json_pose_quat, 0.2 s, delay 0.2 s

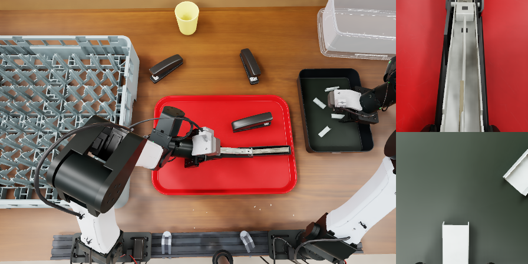R 356 -414 18, 0 24 -97, 99 -11 -2, 33. L 249 -28 16, -3 -88 -47, -100 3 1, 29. Camera 64 30 785, 31 0 -95, -2 -100 0
{"right": {"position": [0.356, -0.414, 0.018], "rotation": [0.088, -0.740, -0.661, -0.082], "gripper": 0.033}, "left": {"position": [0.249, -0.028, 0.016], "rotation": [0.370, 0.600, -0.613, 0.356], "gripper": 0.029}}

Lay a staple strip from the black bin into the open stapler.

{"right": {"position": [0.356, -0.414, 0.014], "rotation": [0.086, -0.740, -0.662, -0.086], "gripper": 0.005}, "left": {"position": [0.243, -0.027, 0.014], "rotation": [0.374, 0.596, -0.617, 0.352], "gripper": 0.000}}
